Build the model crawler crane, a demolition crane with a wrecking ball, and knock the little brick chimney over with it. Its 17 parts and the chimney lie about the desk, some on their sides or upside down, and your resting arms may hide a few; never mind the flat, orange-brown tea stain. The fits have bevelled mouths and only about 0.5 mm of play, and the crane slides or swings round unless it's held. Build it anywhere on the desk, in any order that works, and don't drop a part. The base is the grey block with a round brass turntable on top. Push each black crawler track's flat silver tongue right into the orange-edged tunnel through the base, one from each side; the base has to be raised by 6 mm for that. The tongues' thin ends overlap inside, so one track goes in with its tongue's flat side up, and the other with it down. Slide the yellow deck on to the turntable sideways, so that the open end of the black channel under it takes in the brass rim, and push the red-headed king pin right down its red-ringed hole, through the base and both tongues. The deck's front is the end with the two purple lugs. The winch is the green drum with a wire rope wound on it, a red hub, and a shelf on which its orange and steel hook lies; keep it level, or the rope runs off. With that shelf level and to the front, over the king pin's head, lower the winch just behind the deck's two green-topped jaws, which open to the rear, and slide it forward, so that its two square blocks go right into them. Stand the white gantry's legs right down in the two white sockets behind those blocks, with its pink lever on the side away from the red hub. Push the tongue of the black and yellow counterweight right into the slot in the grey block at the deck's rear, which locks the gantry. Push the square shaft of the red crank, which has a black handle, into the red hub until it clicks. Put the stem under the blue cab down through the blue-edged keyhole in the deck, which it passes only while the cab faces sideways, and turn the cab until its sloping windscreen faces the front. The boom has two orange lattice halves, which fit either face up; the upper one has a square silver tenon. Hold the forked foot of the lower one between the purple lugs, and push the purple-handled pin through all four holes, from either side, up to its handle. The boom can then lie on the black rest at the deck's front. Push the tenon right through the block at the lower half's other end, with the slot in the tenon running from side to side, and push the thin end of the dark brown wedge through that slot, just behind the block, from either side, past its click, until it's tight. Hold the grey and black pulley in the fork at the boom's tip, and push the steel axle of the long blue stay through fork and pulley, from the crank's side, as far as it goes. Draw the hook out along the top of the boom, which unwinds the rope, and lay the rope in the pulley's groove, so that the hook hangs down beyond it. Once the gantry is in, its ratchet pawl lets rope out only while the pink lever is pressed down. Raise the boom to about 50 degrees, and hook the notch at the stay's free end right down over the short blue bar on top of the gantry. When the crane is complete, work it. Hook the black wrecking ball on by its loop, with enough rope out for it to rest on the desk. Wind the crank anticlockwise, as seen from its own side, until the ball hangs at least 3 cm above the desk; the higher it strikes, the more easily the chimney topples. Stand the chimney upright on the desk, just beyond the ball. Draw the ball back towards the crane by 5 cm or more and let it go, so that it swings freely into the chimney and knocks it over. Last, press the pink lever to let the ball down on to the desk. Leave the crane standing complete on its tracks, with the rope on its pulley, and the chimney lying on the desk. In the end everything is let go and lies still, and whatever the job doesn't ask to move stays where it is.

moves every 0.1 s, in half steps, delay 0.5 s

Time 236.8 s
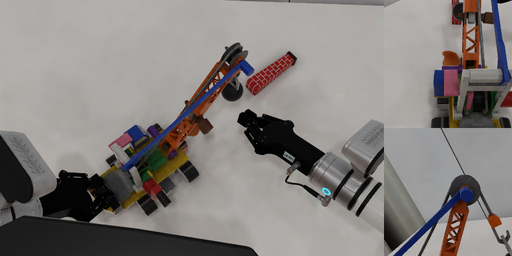C568 R519654320428522566567546558008e588600226 L462663291549578538564498423023e382587226

L538446564463446529500
L546464561461444529500e647430659
L546474559461442529500e656424620
L539512554471448526500
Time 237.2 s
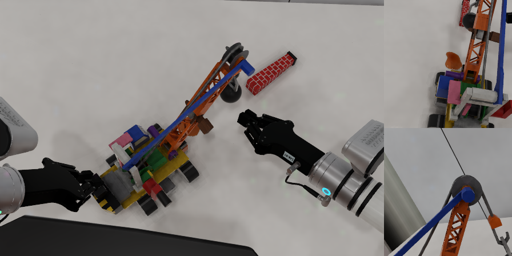C568 R519654320428522566567546558008e588600226 L461646294540588526578483439000e384576246

L535554540477458523500
L520576514486478514500
L514572500495494505500
L503558494e510518497
